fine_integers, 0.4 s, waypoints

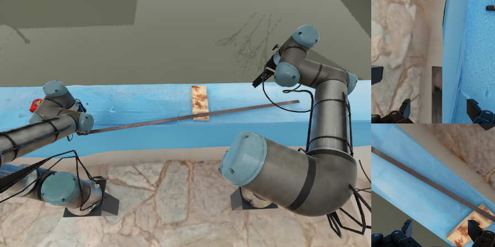R 440 -426 296, 27 9 -96, -60 80 -10, 87. L 350 447 67, 0 0 -100, 99 13 0, 88. Camera -179 -41 984, 50 -3 -86, -4 -100 1
44014,-42615,29585,-9199,27006,-75,8702,34983,44726,6744,-20734,-23593,-34,8760

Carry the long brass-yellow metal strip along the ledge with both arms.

46414,-35404,15377,-17959,24367,-186,8702,34983,44734,6763,-20761,-23593,-24,8760
